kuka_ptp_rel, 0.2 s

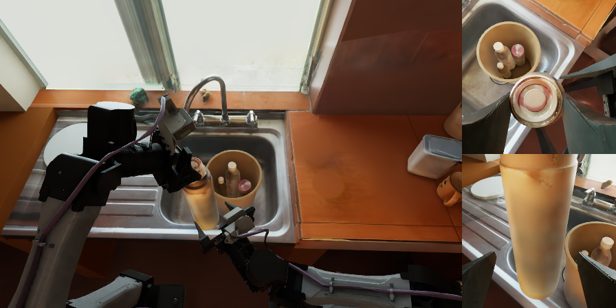R joints 78 52 17 40 42 -2, 170 37 228, 80 60 7, 60 -80 -2, 87. L joints -15 66 90 -64 36 21, 228 78 355, 45 -73 -52, -82 -57 8, 51. Camera -81 -29 872, 55 4 -83, 4 -100 -2

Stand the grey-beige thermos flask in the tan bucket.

R: PTP_REL {A1 1.64, A2 -2.50, A3 -0.15, A4 -3.23, A5 1.57, A6 0.32}
R: GRIP(87.0)
L: GRIP(10.7)
